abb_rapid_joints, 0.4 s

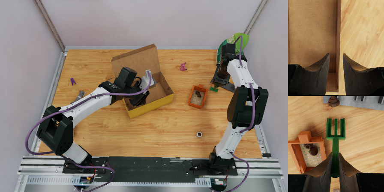R joints -7 110 92 -54 6 16, 403 -360 100, 29 -14 -94, -39 -92 2, 13. L joints -37 90 65 -26 21 20, 287 31 133, 27 -65 -71, -91 -42 5, 23. Camera -162 10 956, 50 2 -87, 1 -100 -1
T_ROB_R: MoveAbsJ [-7.0,109.6,91.8,-53.5,5.9,15.6], vmax, fine, tool0;
T_ROB_R: g_MoveTo 12.7;
T_ROB_L: MoveAbsJ [-36.7,89.6,65.5,-25.5,21.1,19.7], vmax, fine, tool0;
T_ROB_L: g_MoveTo 23.2;

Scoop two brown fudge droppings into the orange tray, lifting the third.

T_ROB_R: MoveAbsJ [-2.9,98.8,77.5,-41.0,12.1,22.0], vmax, fine, tool0;
T_ROB_R: g_MoveTo 0.0;
T_ROB_L: g_MoveTo 24.0;
